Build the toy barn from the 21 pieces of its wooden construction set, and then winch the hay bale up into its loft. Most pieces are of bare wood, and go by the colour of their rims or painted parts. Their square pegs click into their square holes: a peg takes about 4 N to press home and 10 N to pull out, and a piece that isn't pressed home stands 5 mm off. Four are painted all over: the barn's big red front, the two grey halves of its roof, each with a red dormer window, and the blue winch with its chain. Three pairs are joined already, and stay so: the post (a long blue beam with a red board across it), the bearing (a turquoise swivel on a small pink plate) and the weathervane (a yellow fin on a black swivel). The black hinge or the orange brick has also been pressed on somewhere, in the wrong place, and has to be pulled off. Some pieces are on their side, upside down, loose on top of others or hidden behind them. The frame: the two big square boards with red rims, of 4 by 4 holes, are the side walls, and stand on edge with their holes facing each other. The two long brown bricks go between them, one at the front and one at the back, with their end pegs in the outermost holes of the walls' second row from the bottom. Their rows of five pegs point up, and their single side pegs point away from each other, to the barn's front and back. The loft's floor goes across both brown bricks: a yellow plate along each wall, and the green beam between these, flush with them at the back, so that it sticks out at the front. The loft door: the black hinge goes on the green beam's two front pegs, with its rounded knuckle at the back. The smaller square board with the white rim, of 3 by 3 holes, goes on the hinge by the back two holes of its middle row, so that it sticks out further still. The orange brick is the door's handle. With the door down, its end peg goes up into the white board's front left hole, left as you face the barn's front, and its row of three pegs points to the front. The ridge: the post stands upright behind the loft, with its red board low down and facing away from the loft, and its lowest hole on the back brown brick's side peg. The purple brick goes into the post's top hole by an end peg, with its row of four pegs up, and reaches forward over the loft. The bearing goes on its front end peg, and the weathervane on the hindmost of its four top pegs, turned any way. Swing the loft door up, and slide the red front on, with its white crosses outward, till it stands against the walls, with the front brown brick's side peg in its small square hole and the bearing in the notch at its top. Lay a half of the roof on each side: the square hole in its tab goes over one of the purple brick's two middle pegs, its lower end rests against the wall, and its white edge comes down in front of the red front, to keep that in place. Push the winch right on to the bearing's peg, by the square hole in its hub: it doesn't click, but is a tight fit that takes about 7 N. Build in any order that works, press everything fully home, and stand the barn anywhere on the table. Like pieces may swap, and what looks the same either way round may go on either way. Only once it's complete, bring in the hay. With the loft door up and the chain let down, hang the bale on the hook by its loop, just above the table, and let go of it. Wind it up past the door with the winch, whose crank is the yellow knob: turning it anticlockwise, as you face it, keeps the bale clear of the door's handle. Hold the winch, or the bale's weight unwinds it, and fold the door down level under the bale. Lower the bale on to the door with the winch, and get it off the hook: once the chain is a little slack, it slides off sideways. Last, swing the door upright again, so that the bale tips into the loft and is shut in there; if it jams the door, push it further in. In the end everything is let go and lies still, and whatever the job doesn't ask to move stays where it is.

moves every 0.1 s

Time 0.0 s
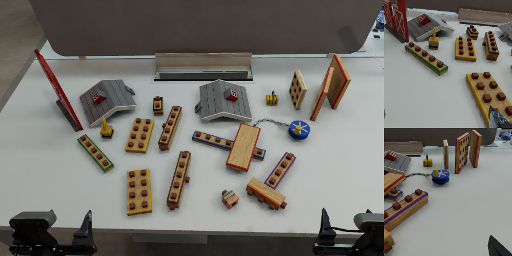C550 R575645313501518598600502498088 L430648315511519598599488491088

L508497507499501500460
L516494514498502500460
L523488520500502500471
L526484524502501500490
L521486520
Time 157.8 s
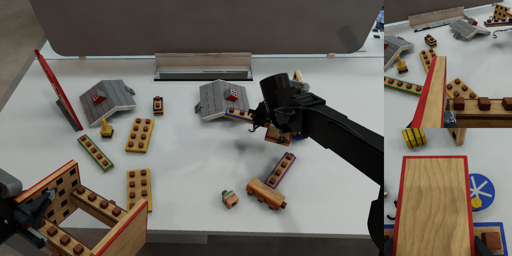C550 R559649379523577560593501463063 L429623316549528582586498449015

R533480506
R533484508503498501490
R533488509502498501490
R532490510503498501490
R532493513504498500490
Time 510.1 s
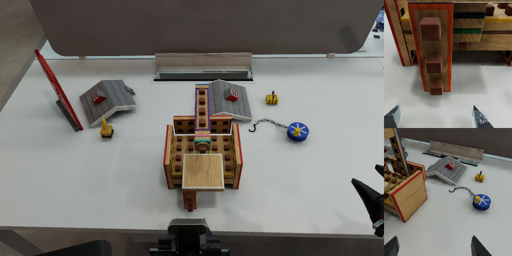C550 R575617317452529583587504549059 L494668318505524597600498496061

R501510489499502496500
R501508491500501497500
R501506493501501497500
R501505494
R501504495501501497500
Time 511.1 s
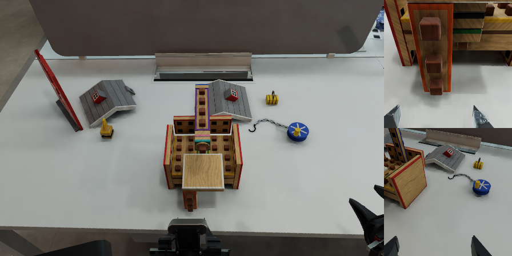C550 R574623311456533584589504545059 L494668318505524597600498496061

R502499501
R502499501
R502498501
R502498501
R501498501
hold
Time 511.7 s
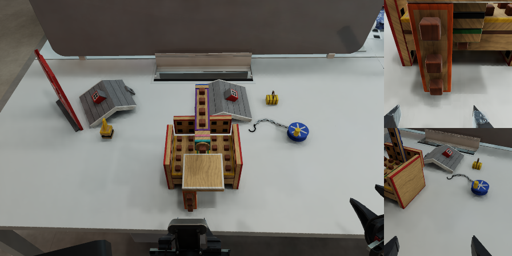C550 R574623311457533584589502545059 L494668318505524597600498496061

hold
hold
hold
L499502509
L499504517
L500504519
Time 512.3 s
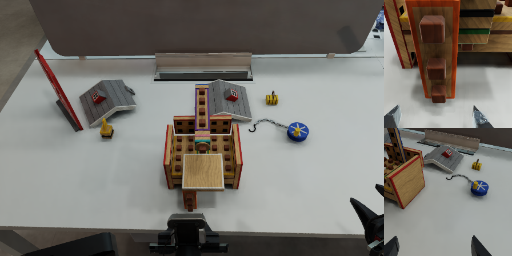C550 R574623312457533584589502545059 L494670322504524597600498497061

L502501511
L502500509
L502501509
L501501510
L501501508
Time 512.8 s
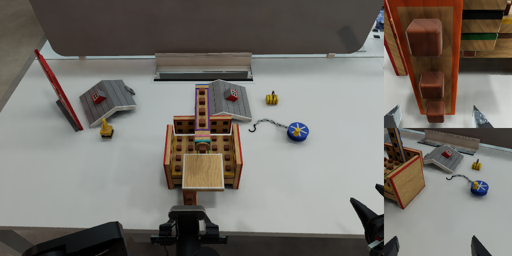C550 R574623312457533584589502545059 L494671327504524597600498496061

L501500508
L501501508
L501500508
L501500505
L502499503
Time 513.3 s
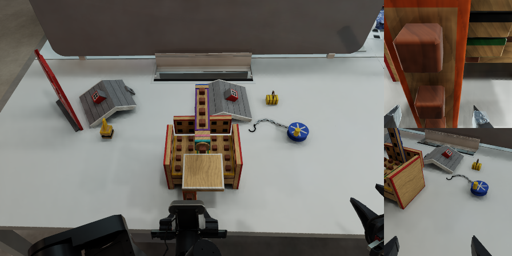C550 R574623312457532584589502545059 L494672330504524597600498496061

L502499501
hold
hold
hold
hold
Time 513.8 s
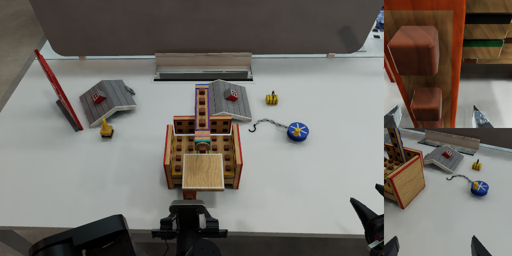C550 R574623312457532584589502545060 L494671330505524597600498496061

hold
hold
L500500500500500500466
L500500500500500500466
L500500500500500500480
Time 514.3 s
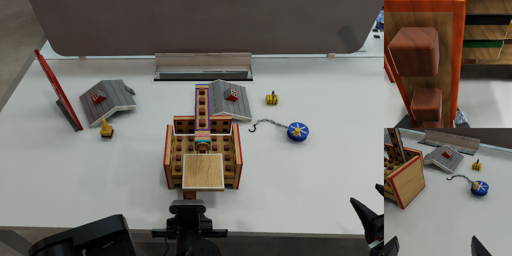C550 R574623312457532584589502545060 L494671330505524597600498496031

hold
hold
hold
L500500500500500500507
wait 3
L500494495497500500500
L501489491493500500500
L499485489491499501500
L499483488491499500500
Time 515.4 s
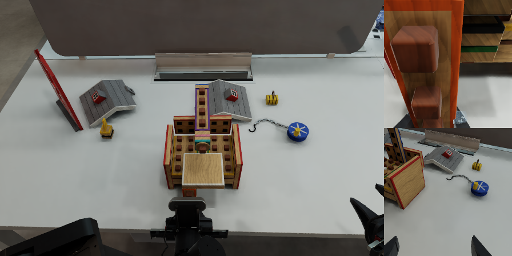C550 R574623312457532584589502545060 L494668327505533594600498495031

L499481489491499500500
L499481490491499500500
L498480492491499501500
L498479492491499501500
L498478494491499501500
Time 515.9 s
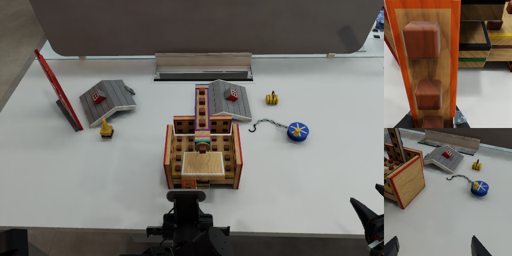C550 R574623312457532584589502545060 L494661323505549587600497496031

L498478495492499500500
L498478497492499500500
L498477498492499501500
L498476499492499501500
L498475501492499501500
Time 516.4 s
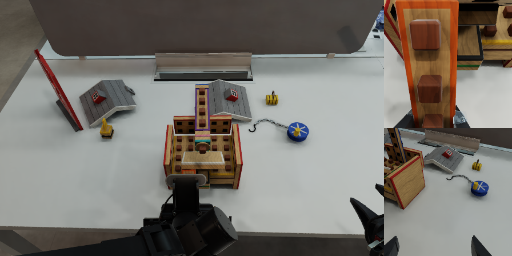C550 R574623312457532584589502545060 L494653322504563578600497497031

L498475502492499500500
L499475503493500500500
L499474505493500500500
L499474507493500500500
L499476508492500501500
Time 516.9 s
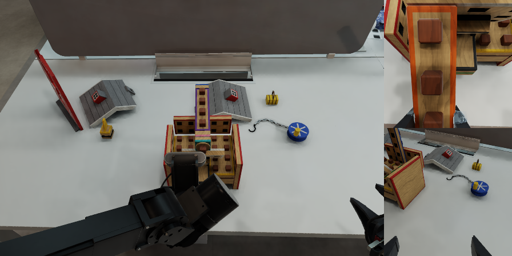C550 R574623312457532584589502545060 L494643323504574567600497498031

L499479508492500501500
L499479510493500501500
L499478512493500501500
L499480513493500500500
L499481513493500500500
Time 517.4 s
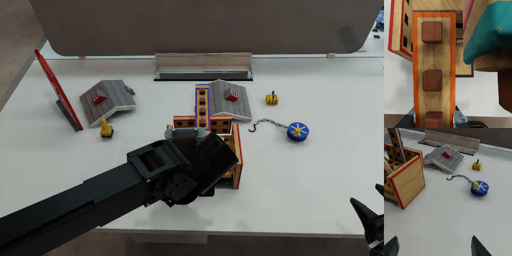C550 R574623312457532584589502545060 L494636327503584554600497498031

L499482515493500501500
L499483516493501501500
L499489510496501500500
L499494504
L500498500503500500500
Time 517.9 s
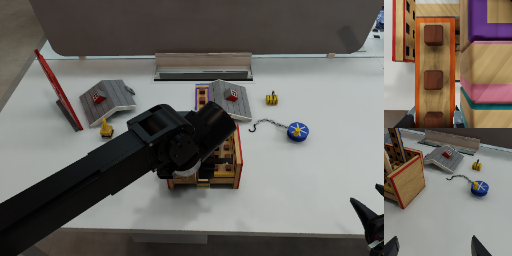C550 R574623312457532584589502545060 L494632331503589546600497498031

L500499498504500500500
L500500497506500500500
L499500498505499500500
L498498499503499500500
L499497500
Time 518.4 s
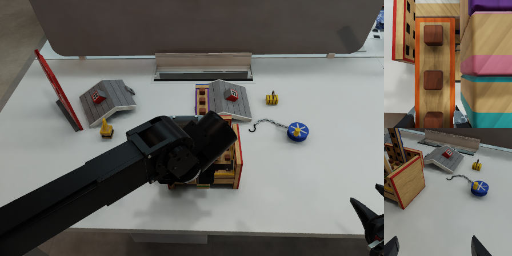C550 R574623312457532584589502545060 L494633330503587550600497498031

L500497500
L500497500
L500497500
L499498500
L499498500
L499498501
L499498501
L499498500
L499498500
L499498501
L499498501
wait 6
L500499501500500501540
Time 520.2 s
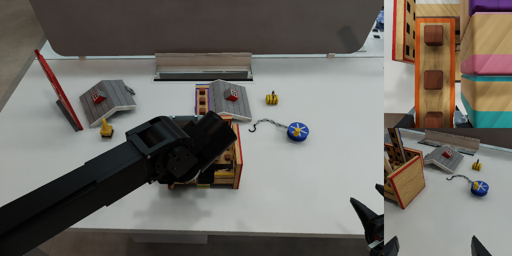C550 R574623312457532584589502545060 L494632330503586551600497498038

L500500501500500500540
L501493493498501499529
L502484487497501498510
L498466486499501493500
L494456486500501490500
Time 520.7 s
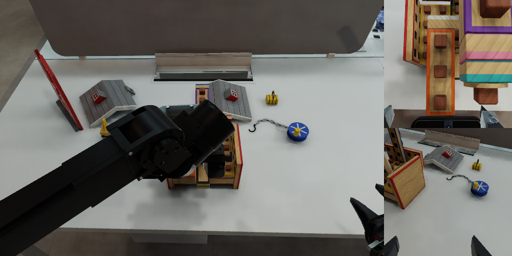C550 R574623312457532584589502545060 L493620328508584554600492498074

L489450490501501487500
L485450494502501485500
L488460507502503482500
L495469518502505481500
L505487530501506484500
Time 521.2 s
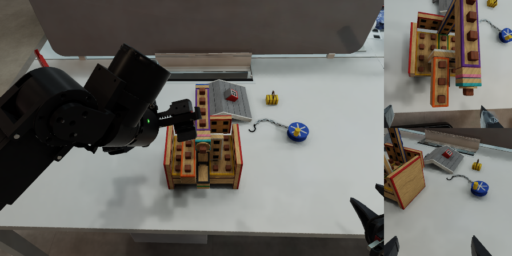C550 R574623312457532584589502545060 L486598331529575559594466497074

L511500535501507487500
L513507537501507488500
L512507525500506492500
L508505525502506492500
L505505531503507491500
